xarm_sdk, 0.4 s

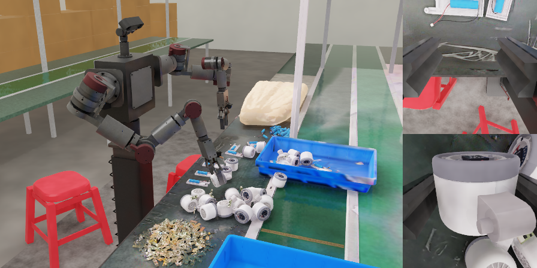R 469 -166 66, 34 2 -94, 62 -75 21, 59. L 335 355 139, 7 1 -100, 1 -100 -1, 51. Camera 932 -1681 863, -32 88 -34, 94 34 0
right.set_servo_cartesian([468.8, -165.9, 66.3, 167.1, -15.6, 43.0])
right.set_gripper_position(608)
left.set_servo_cartesian([335.3, 354.6, 138.8, -179.7, -4.2, 0.3])
left.set_gripper_position(529)

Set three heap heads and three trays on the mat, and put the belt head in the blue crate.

right.set_servo_cartesian([463.1, -145.0, 62.2, 168.8, -34.3, 43.9])
right.set_gripper_position(360)
left.set_servo_cartesian([335.3, 354.7, 138.9, -179.7, -4.2, 0.3])
left.set_gripper_position(543)
